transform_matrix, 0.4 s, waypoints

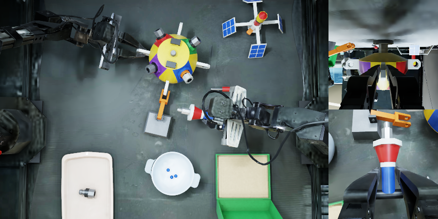R 45 -104 76, 8 67 -74, 98 -19 -7, 22. L 227 78 62, -22 -93 -29, 97 -23 0, 8. Camera -2 2 907, 8 1 -100, 0 -100 -1
right matrix: 0.186 0.979 0.081 0.045 0.719 -0.191 0.668 -0.104 0.670 -0.066 -0.740 0.076; gripper: 0.022
left matrix: 0.068 0.973 -0.218 0.227 0.286 -0.229 -0.931 0.078 -0.956 0.001 -0.294 0.062; gripper: 0.008

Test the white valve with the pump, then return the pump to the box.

right matrix: 0.619 0.781 -0.082 0.025 0.707 -0.508 0.493 -0.094 0.343 -0.363 -0.866 0.136; gripper: 0.000
left matrix: 0.069 0.973 -0.221 0.227 0.284 -0.232 -0.930 0.078 -0.956 0.002 -0.292 0.062; gripper: 0.000
